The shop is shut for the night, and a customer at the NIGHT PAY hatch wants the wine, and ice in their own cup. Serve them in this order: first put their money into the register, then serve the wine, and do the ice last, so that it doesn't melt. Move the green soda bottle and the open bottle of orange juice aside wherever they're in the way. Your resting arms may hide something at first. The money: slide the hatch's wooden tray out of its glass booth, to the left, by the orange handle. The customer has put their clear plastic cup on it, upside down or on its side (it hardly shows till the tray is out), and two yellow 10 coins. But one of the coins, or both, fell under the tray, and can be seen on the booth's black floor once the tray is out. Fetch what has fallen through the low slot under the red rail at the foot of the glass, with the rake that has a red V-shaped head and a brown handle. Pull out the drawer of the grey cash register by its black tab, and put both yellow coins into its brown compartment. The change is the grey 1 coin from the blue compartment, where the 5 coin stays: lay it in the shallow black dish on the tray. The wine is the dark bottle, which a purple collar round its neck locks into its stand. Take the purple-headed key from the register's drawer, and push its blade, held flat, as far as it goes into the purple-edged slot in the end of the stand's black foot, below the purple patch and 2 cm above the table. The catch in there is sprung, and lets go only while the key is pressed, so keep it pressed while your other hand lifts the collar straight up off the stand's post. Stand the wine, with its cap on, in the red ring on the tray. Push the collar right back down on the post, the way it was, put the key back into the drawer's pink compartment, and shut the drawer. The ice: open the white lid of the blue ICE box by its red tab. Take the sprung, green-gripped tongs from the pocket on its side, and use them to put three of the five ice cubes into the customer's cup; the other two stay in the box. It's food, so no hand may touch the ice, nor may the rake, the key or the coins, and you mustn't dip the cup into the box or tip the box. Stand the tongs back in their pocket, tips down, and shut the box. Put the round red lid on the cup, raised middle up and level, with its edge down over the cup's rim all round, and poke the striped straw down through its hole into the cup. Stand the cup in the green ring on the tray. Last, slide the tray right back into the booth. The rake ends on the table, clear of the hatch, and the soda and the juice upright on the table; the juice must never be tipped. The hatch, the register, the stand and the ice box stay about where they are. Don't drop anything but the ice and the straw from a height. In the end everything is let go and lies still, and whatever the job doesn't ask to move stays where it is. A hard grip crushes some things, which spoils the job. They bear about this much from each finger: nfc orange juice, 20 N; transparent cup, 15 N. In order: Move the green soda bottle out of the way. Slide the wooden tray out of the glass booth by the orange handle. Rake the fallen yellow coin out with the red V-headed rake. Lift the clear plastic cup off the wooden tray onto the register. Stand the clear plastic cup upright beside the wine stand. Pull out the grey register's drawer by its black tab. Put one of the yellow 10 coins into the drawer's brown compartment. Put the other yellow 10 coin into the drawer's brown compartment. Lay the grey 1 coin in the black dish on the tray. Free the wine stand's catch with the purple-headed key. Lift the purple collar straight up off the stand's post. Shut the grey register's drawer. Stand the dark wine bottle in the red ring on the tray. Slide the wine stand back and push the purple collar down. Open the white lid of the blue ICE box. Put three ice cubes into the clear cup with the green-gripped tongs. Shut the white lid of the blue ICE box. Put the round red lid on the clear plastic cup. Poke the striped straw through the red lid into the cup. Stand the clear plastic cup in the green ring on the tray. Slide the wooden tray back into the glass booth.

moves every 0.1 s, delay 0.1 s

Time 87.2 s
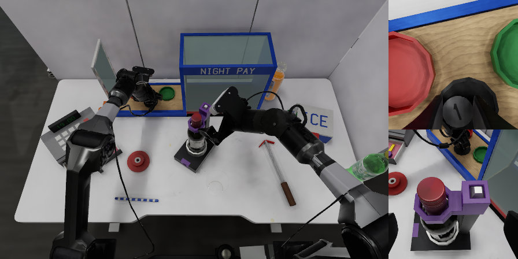C562 R514657338438565544558501582099 L456710390506594532598501479027

L506498501
L506498501
L506498501501501499514
L504499501501500500510
L502498501
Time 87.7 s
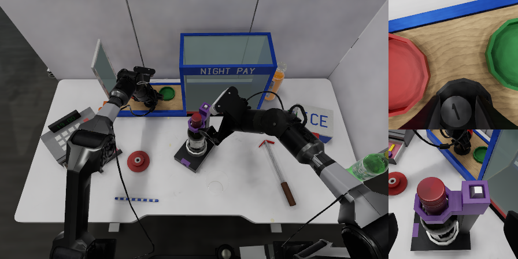C562 R514657338438565544558501582099 L458710390508594533598500478034

L498499501
L498499501
L498499501
hold
hold
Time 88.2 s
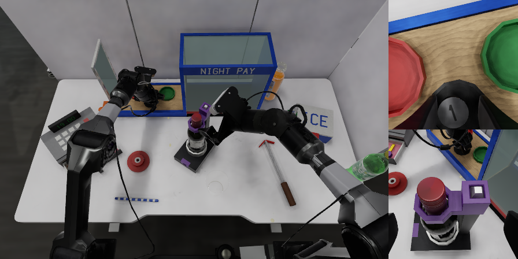C562 R514657338438565544558501582099 L458710390508594533598500478037

hold
hold
hold
L499485499
L499471497
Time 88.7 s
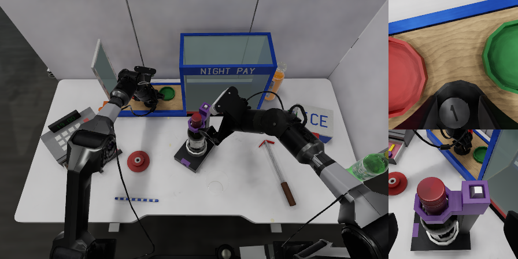C562 R514657338438565544558501582099 L458709390507594533598500479037

L489470479497490501500
L479474462495481503500
L471487447495473504500
L468499440496471505500
